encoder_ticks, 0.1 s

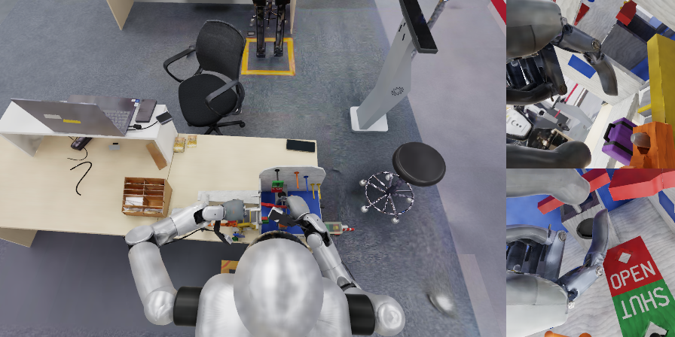R joints -11 0 27 -101 47 22 15, 400 -35 212, 13 59 -80, 96 12 24, 18, tips 43 129 99, 41 152 116, 15 109 55, -1 115 59, -24 114 57. L joints -55 36 -81 -89 -74 0 -24, 387 140 134, 55 -3 -83, -1 100 -5, 46, tips 44 -116 99, 45 -159 130, 17 -105 64, 1 -110 63, -23 -110 63. Camera -19 39 1316, 47 3 -88, 4 -100 -1
1918,2047,2356,902,2579,2303,2223,18,43,129,99,41,152,116,15,109,55,-1,115,59,-24,114,57,1425,2463,1124,1036,1209,2052,1775,46,44,-116,99,45,-159,130,17,-105,64,1,-110,63,-23,-110,63

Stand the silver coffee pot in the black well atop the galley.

1990,2029,2317,842,2515,2266,2173,45,46,122,106,42,163,117,15,109,55,-1,115,59,-24,114,57,1425,2463,1124,1036,1209,2052,1775,49,43,-116,99,45,-158,130,17,-105,64,1,-110,63,-23,-110,63
